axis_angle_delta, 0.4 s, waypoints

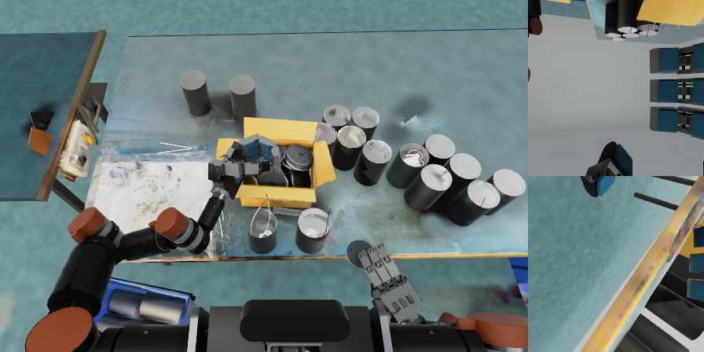R 274 -338 -37, 72 -2 -69, -69 -5 -72, 107, tips -101 -45 146, -144 -175 141, -113 -188 139, -84 -204 138. L 470 29 423, -29 -94 19, 81 -34 -48, 34, tips -100 66 135, -97 112 134, -70 127 131, -42 138 125. Camera -18 33 1232, 48 2 -88, 0 -100 -2

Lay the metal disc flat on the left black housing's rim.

right position: 1.9 2.3 2.6; rotation: -0.02 -0.99 -0.11 4.5; gripper: 10.8; thumb: 0.1 0.0 0.0; ring: 0.0 0.0 0.0
left position: 0.0 0.0 0.0; rotation: -0.71 0.71 -0.02 0.1; gripper: 3.6; thumb: 0.0 0.1 0.0; index: 0.0 0.0 0.0; ring: 0.0 -0.1 -0.1
